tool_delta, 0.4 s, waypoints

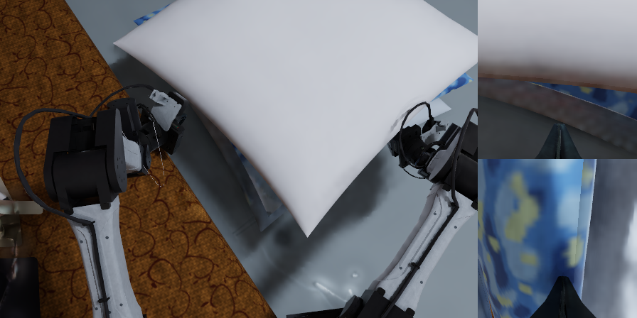R 359 1056 429, -43 53 73, 31 85 -43, 0. L -149 950 423, 49 58 65, 80 -1 -60, 0. Camera 1264, -2 95 32, 100 2 0

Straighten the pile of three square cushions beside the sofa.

R471545443494489502500 L516497529503499498500
